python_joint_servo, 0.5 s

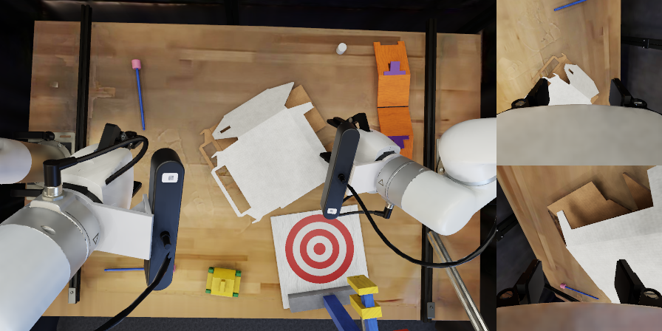R joints -5 -27 8 19 -56 30 45, 62 -158 155, 46 43 -78, -88 8 -47, 71. L joints 27 -33 -33 60 8 85 8, -3 197 363, 42 -7 -90, 89 -17 43, 71. Camera -20 20 860, 3 0 -100, 2 -100 0
right.servo_j([-0.092, -0.479, 0.134, 0.331, -0.982, 0.517, 0.783])
right.gripper.move(0.071)
left.servo_j([0.470, -0.580, -0.580, 1.052, 0.133, 1.488, 0.141])
left.gripper.move(0.071)

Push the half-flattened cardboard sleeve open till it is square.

right.servo_j([0.102, -0.179, 0.120, 0.598, -0.248, 0.676, 1.069])
right.gripper.move(0.070)
left.servo_j([0.461, -0.345, -0.357, 0.896, 0.099, 1.124, 0.569])
left.gripper.move(0.070)
